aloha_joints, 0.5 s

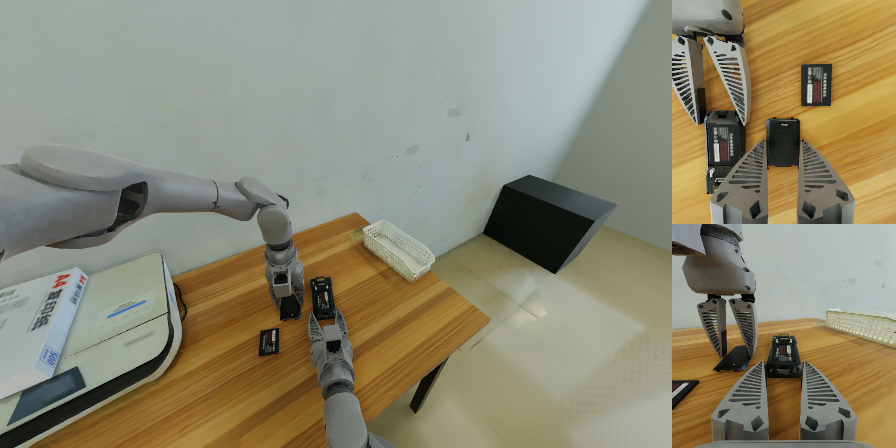R joints -74 4 -32 -89 -9 3 -24, 494 53 15, 95 15 -29, 15 -99 0, 66. L joints -39 31 120 -71 16 -37 -52, 532 164 21, 0 -1 -100, -15 99 -1, 56. Base. Camera 54 27 666, 81 -1 -58, -1 -100 0
[-0.673, 0.548, 2.090, -1.234, 0.276, -0.651, -0.902, 0.46, -1.285, 0.076, -0.561, -1.558, -0.165, 0.057, -0.418, 0.55, 0.000, 0.000, 0.000]

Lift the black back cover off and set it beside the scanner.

[-0.667, 0.539, 2.091, -1.218, 0.282, -0.662, -0.898, 0.61, -1.284, 0.078, -0.559, -1.558, -0.165, 0.052, -0.420, 0.21, 0.000, 0.000, 0.001]
